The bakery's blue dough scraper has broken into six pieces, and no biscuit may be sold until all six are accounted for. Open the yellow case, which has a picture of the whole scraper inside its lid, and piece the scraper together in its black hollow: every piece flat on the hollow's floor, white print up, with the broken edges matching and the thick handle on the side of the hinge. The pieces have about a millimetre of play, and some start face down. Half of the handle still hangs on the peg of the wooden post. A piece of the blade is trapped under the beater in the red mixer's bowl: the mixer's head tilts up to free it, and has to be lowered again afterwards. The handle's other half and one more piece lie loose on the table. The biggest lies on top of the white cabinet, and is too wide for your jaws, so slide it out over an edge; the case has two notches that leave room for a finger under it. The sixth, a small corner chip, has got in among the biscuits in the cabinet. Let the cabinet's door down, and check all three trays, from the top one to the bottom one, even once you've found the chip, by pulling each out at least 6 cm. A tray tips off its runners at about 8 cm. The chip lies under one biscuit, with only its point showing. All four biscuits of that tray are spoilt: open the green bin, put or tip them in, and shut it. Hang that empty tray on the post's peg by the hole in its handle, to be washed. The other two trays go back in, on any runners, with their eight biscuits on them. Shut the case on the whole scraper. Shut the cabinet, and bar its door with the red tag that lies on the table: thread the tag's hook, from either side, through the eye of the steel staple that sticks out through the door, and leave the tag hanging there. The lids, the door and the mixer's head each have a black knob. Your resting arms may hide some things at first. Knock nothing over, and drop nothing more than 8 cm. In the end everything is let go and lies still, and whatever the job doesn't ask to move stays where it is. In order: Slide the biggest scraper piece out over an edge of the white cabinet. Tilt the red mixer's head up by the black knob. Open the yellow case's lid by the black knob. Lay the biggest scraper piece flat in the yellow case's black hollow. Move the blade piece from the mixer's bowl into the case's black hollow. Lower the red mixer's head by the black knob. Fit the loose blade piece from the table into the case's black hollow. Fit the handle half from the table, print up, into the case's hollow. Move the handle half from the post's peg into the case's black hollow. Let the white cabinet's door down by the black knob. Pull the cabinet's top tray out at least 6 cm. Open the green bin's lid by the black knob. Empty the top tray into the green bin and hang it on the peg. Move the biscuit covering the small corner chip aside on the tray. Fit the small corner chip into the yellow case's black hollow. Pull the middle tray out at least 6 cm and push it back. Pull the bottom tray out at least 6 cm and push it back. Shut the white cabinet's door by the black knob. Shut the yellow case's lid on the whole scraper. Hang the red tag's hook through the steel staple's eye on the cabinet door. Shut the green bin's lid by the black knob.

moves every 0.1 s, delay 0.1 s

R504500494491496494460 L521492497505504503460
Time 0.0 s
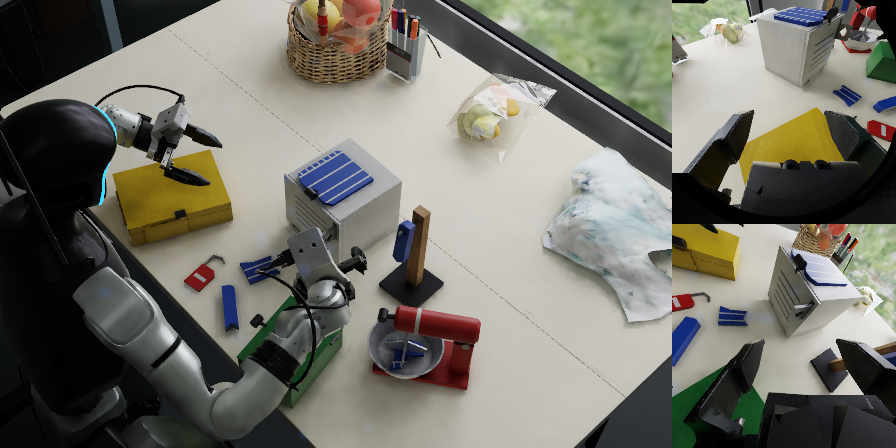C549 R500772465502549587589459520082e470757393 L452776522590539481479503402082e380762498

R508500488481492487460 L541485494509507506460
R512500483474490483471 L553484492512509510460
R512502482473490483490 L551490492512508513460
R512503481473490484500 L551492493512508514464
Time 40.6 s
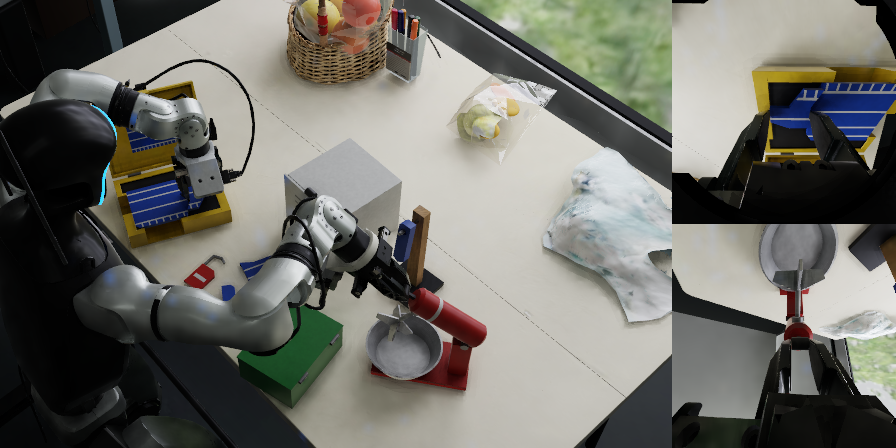C549 R526760437564576486519501598018e481717402 L447787514495600498405495468044e402728511

R483532506
R489526505
R494522504
R496520504
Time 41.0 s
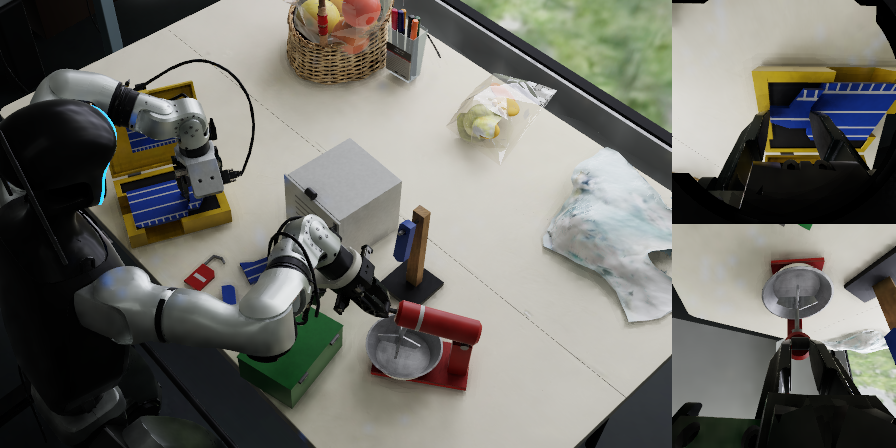C549 R521771438563576487519501598018e482721403 L447787514495600498405495468044e402728511

R498513503
R499506502
R499501503
R499501503
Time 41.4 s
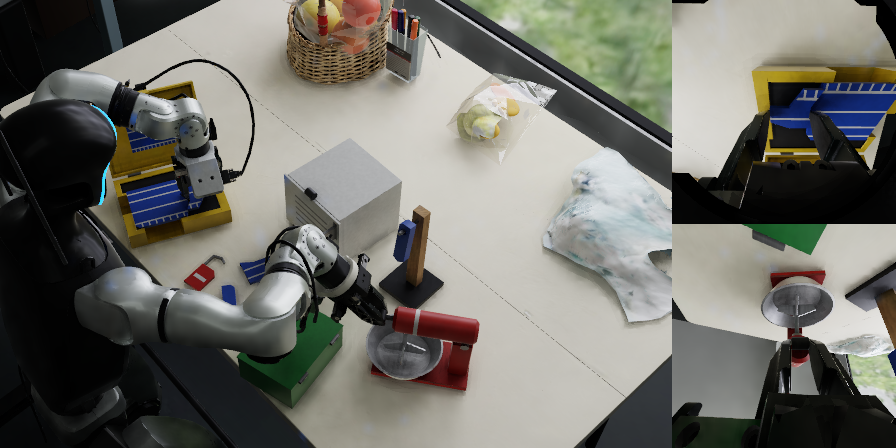C549 R521774438563576487519501598018e483723404 L447787514495600498405495468044e402728511

R499501502
R499501502
R499501502
R498501502
R499501502e500497502
R499501502e500496502
R499501501
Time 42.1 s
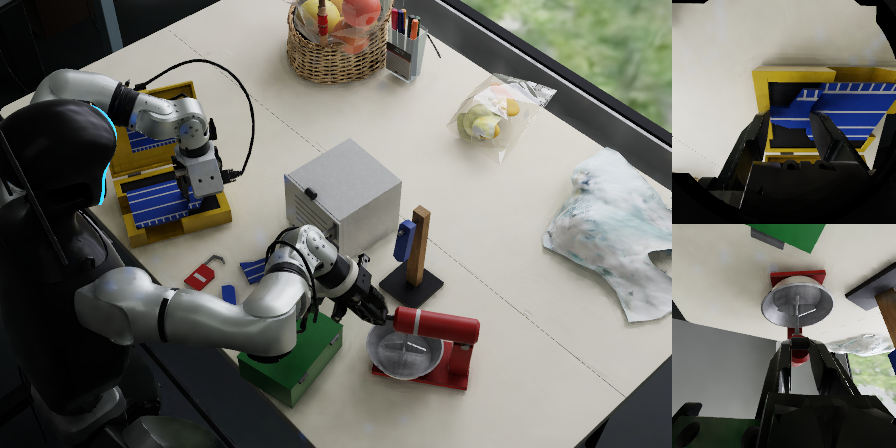C549 R521774438564576487519501598018e483723404 L447787514495600498405495468044e402728511

R498501502
R499501502
R499501502500500501519 L500501499
R499500502500500501519 L500502499
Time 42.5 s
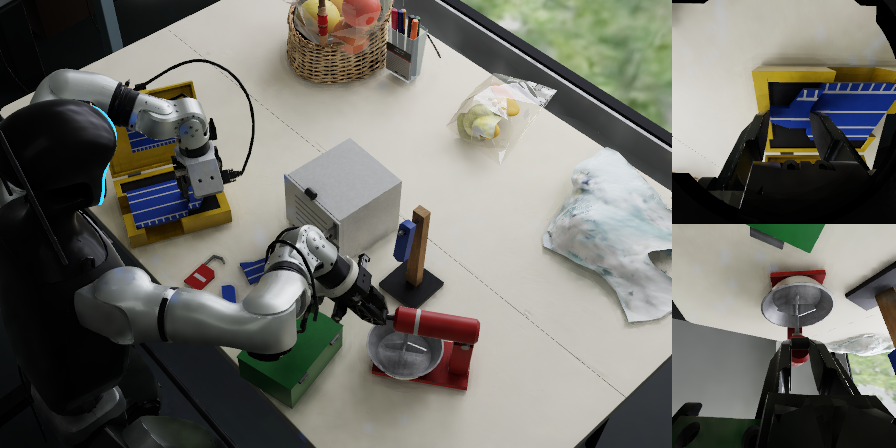C549 R521775438564576487519501598023e483722404 L447787514495600498405495468044e402728511

R499499500500500500513 L500502498
R501498499 L500502498
R495491500 L500502498
R490484501 L500503498
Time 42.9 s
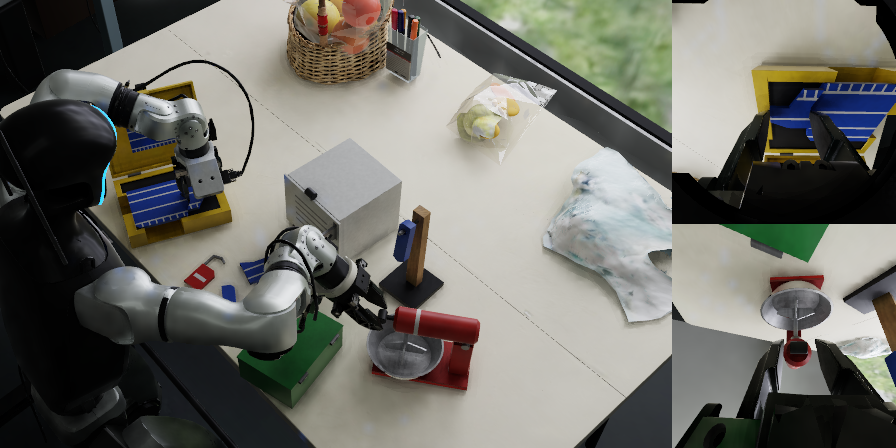C549 R520774438563576487519501598035e483722405 L446787514496600498406495467044e402728511

R491487502 L500503498
R496493502 L500502499
R500497501
R501497501
